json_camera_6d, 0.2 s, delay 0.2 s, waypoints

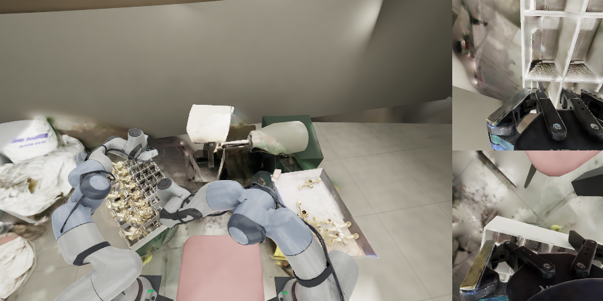R -289 385 1144, -4 69 72, -55 59 -59, 88. L -583 59 1418, -21 47 86, -75 49 -46, 24. Camera 1672, 1 -64 -77
{"right": {"position": [-0.289, 0.385, 1.144], "rotation": [0.834, 0.420, -0.358, -0.551, 0.586, -0.594], "gripper": 0.088}, "left": {"position": [-0.583, 0.059, 1.418], "rotation": [0.630, 0.735, -0.249, -0.746, 0.486, -0.455], "gripper": 0.024}}

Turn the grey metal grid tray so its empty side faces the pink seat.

{"right": {"position": [-0.317, 0.394, 1.114], "rotation": [0.801, 0.474, -0.366, -0.592, 0.536, -0.601], "gripper": 0.088}, "left": {"position": [-0.548, 0.039, 1.422], "rotation": [0.592, 0.766, -0.251, -0.788, 0.484, -0.381], "gripper": 0.023}}
